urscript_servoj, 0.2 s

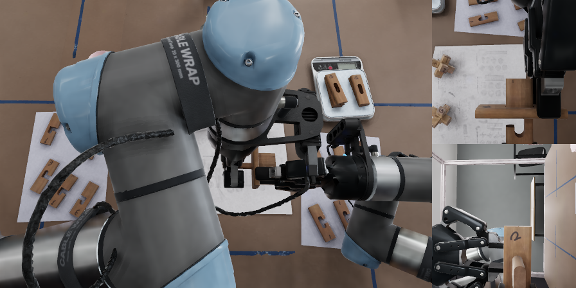R joints 27 -72 86 34 106 110, 317 -102 288, 1 100 4, 0 4 -100, 28. L joints -25 -156 -103 -55 -106 19, 342 -52 300, 0 1 -100, -100 1 0, 28. Camera 182 -25 809, 34 -1 -94, 0 -100 1
servoj([0.4708, -1.2564, 1.4975, 0.6020, 1.8513, 1.9132]) # right
rq_move(174) # right
servoj([-0.4445, -2.7168, -1.8004, -0.9528, -1.8496, 0.3246]) # left
rq_move(174) # left

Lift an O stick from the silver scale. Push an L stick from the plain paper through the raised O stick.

rq_move(123) # right
rq_move(254) # left
